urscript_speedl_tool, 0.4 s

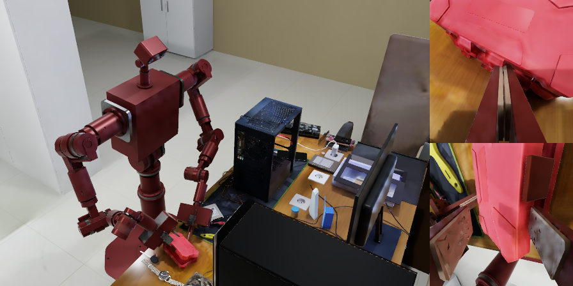R -174 1208 1075, 41 85 34, -66 53 -52, 44. L -112 1266 1126, -24 59 -78, -96 0 29, 0. Base. Camera 1292, 0 56 83, 100 0 0

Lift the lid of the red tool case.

speedl(in_tool([-0.001, -0.070, -0.029, 0.02, 0.00, -0.03]), a=5) # right
rq_move(109) # right
speedl(in_tool([-0.002, 0.000, -0.003, 0.00, 0.00, 0.00]), a=5) # left
rq_move(255) # left
set_base([0.000, 0.000, 0.000])
